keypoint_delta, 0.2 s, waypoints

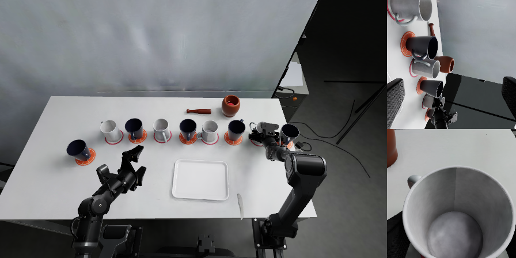R 360 883 567, 7 54 84, 100 0 -9, 80. L -188 674 311, 33 33 89, 4 -94 33, 99. Camera 952, 0 84 55, 100 0 0

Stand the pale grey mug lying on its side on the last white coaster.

R499500500482500503521500498 L500500500500495502500504499
